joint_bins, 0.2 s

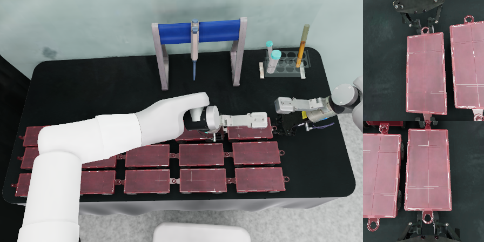R joints 77 43 -112 -47 46 -17 63, 487 -249 37, -3 57 -82, 100 6 1, 18. L joints -82 13 108 -77 -51 45 -16, 475 -64 55, 28 -30 -91, -96 -7 -27, 18. Camera 142 2 886, 39 8 -92, 5 -100 -7

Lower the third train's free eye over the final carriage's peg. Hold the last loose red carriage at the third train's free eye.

128 128 128 128 128 128 128 0 130 127 128 130 129 127 129 0
